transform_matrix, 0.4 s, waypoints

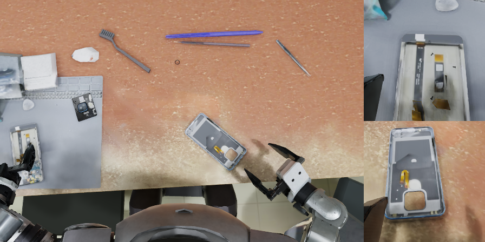R 143 -186 90, 59 61 -53, 72 -70 -1, 81. L 145 425 63, 77 18 -61, 24 -97 2, 81. Camera 139 -4 703, 15 1 -99, 2 -100 -1
right matrix: 0.376 0.718 0.586 0.143 0.372 -0.696 0.614 -0.186 0.849 -0.013 -0.528 0.090; gripper: 0.081
left matrix: 0.585 0.242 0.774 0.145 0.161 -0.970 0.182 0.425 0.795 0.018 -0.607 0.063; gripper: 0.081

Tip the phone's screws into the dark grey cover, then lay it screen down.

right matrix: 0.382 0.711 0.590 0.142 0.372 -0.703 0.606 -0.189 0.846 -0.012 -0.533 0.090
left matrix: 0.585 0.243 0.774 0.145 0.161 -0.970 0.182 0.425 0.795 0.018 -0.607 0.063
